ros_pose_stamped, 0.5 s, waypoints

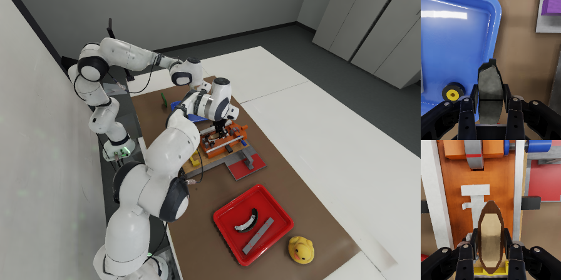R 553 10 202, 1 1 -100, 1 -100 -1, 37. L 549 308 151, 1 1 -100, 4 -100 -1, 38. Camera 245 -528 951, 26 55 -79, 90 -43 0
right_pose: {position: {x: 0.5532, y: 0.0103, z: 0.2019}, orientation: {x: -1.000, y: -0.004, z: -0.005, w: 0.003}}
right_gripper: {position: 0.0371}
left_pose: {position: {x: 0.5492, y: 0.3079, z: 0.1514}, orientation: {x: -1.000, y: -0.018, z: -0.007, w: 0.003}}
left_gripper: {position: 0.0381}

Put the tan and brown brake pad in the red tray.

right_pose: {position: {x: 0.5675, y: -0.1380, z: 0.1791}, orientation: {x: -0.995, y: 0.103, z: 0.003, w: 0.000}}
right_gripper: {position: 0.0004}
left_pose: {position: {x: 0.5482, y: 0.1766, z: 0.2127}, orientation: {x: -1.000, y: -0.018, z: -0.001, w: 0.004}}
left_gripper: {position: 0.0002}
